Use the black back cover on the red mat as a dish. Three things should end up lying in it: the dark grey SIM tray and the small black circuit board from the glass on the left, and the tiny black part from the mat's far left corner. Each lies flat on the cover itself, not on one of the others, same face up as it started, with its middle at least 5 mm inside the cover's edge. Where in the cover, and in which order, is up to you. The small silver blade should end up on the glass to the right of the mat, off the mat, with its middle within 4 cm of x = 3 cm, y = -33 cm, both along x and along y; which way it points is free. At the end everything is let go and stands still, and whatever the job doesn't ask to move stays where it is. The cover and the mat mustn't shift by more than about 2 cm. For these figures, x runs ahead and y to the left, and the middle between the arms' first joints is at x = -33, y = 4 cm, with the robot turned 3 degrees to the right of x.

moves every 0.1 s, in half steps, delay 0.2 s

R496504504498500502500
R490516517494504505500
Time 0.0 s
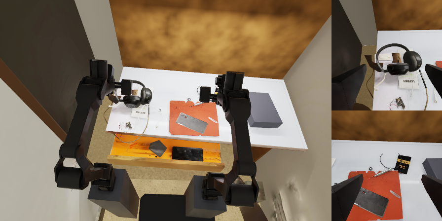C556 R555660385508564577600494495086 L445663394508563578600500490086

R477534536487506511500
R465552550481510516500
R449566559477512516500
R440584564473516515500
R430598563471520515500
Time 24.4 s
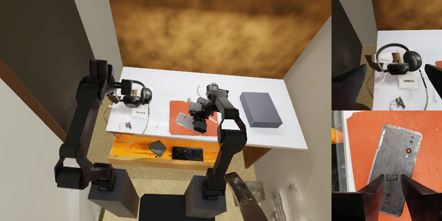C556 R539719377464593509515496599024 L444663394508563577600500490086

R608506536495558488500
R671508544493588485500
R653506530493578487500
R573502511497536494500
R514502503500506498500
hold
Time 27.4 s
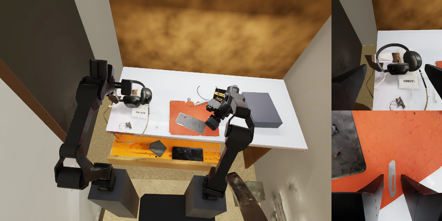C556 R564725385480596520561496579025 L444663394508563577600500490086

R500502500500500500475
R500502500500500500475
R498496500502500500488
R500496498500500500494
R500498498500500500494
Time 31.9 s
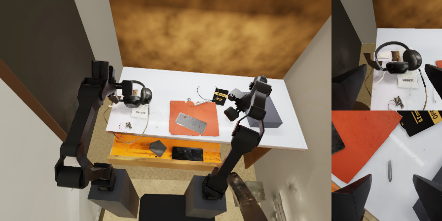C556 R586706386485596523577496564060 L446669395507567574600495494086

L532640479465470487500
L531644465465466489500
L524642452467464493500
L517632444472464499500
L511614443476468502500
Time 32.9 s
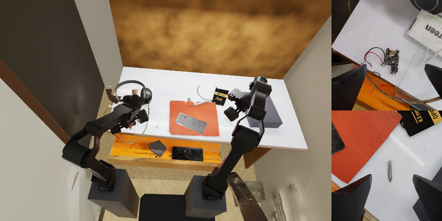C556 R586706386485596523577496564060 L455723374485591538590496544086

hold
hold
hold
L496500502498500500460
L494500505498502500460
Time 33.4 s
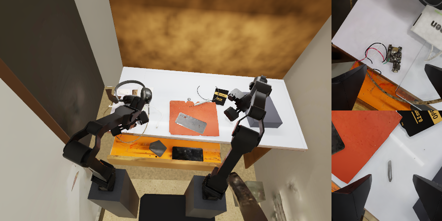C556 R586706386485596523577496564060 L455724373484591538589497546086

L497500506500502500460
L497500506500502500460
L497500506500500500472
L496502504500500500486
L497500506
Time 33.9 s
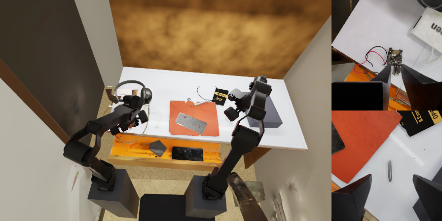C556 R586706386485596523577496564060 L454724375484591537589497545000

L497500506
L497500508
L497500508
L497500506500502500500
L498504504
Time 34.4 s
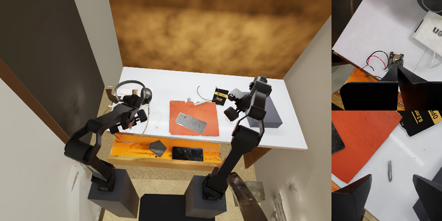C556 R586706386485596523577496564060 L453724376484591537589497545000

L500508502
L500510500
L500510498
L500508498
L500506502
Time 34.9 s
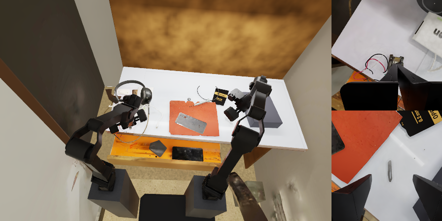C556 R586706386485596523577496564060 L453726377484591538590497544000

L498504504
L500506502
L500506500
L500506500
hold
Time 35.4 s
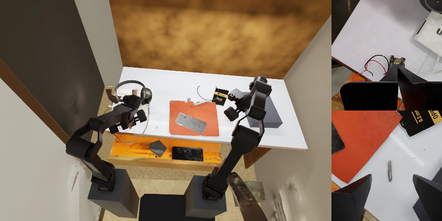C556 R586706386485596523577496564060 L452727377484591538590497544000

L500504498
L500504498
L502504500
L502504500
hold
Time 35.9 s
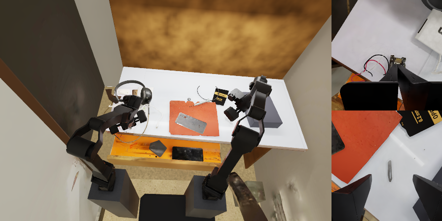C556 R586706386485596523577496564060 L452728377484591538590497544000

L500504500
L500500500
hold
hold
hold
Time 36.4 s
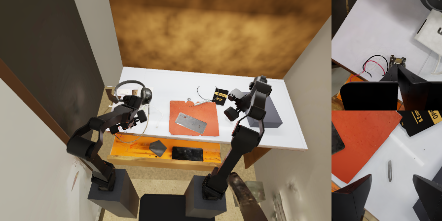C556 R586706386485596523577496564060 L453728378485591538590497544000

L505502510
L510502517
L508502519
L508502517
L507502515
L507502513
L505502512
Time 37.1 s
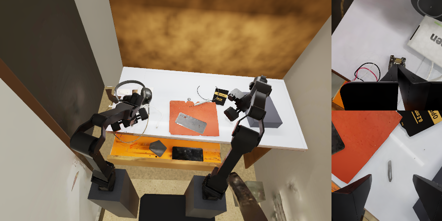C556 R586706386485596523577496564060 L454728382484591538590497544000

L503502506
L502494502
L502486498
L500480500506506501534
L500478502513512505534
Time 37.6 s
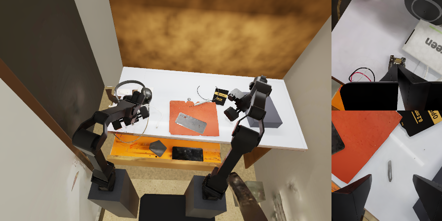C556 R586706386485596523577496564060 L455727383484591538590497544000

L500480502515514507526
L500480502515516507500
L498488502508508503500
L500494502
hold
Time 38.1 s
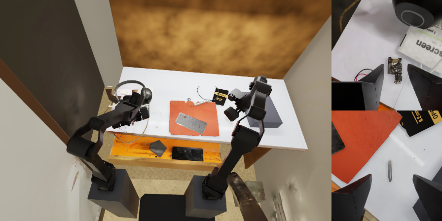C556 R586706386485596523577496564060 L455723384486587547594497534034

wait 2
L500502502
L500506502
L502510500
L500510500
L500510500
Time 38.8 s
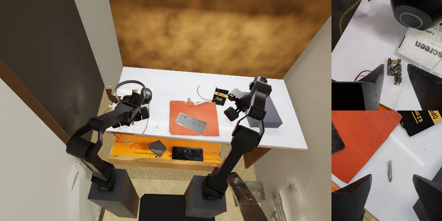C556 R586706386485596523577496564060 L455723384486586548594497534034

L500510500
L498510500
L500510500500502502500
L500510500
L500508500
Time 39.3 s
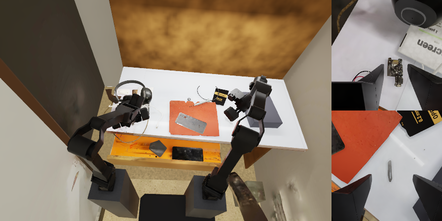C556 R586706386485596523577496564060 L455726384486586548594497534034

L500508500
L500508500
L500508500
L500506498
L500506498
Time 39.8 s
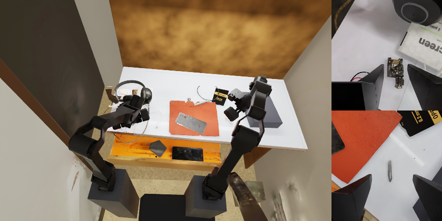C556 R586706386485596523577496564060 L455727385485586548594497533034

L500506500
L498504500
L500504500
L500504500
L500504500
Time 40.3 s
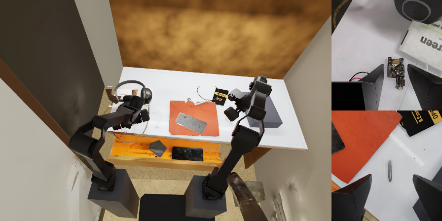C556 R586706386485596523577496564060 L455728384485586548594497533034

L500504500
L500500500
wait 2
L502498500
L502496498
hold
L500500500500500500485
L500500500500500500485
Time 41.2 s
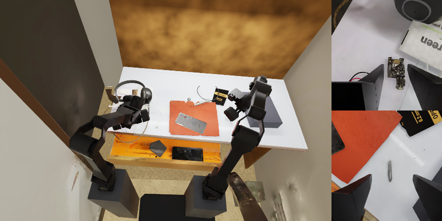C556 R586706386485596523577496564060 L455728384485586548594498533034

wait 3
L500500500500500500507
L500492500
L500486500
L502452500
L500422500
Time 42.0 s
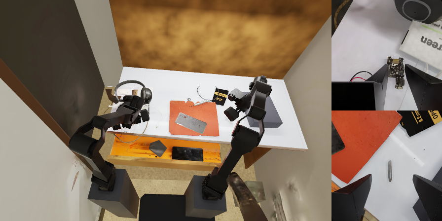C556 R586706386485596523577496564060 L455727384485586548594498533023

L500404500
L500408496
L500446498
L500482500
hold
